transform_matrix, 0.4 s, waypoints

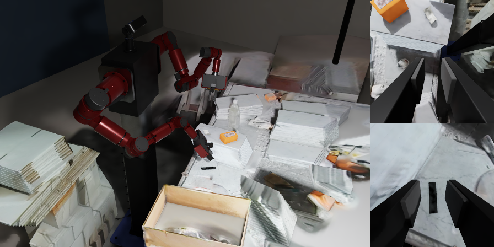R 486 -70 93, 53 19 -83, 37 -93 3, 32. L 397 249 270, 3 -38 -93, -100 -9 1, 22. Camera 869 -1536 1344, -28 78 -56, 94 34 0
right matrix: 0.763 0.374 0.527 0.486 0.323 -0.927 0.190 -0.070 0.560 0.025 -0.828 0.093; gripper: 0.032
left matrix: 0.086 -0.996 0.029 0.397 -0.922 -0.091 -0.376 0.249 0.377 0.006 -0.926 0.270; gripper: 0.022

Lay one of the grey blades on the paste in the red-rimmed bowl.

right matrix: 0.760 0.408 0.506 0.480 0.340 -0.913 0.226 -0.077 0.554 0.001 -0.833 0.018; gripper: 0.031
left matrix: 0.086 -0.996 0.029 0.397 -0.921 -0.091 -0.378 0.249 0.379 0.006 -0.926 0.270
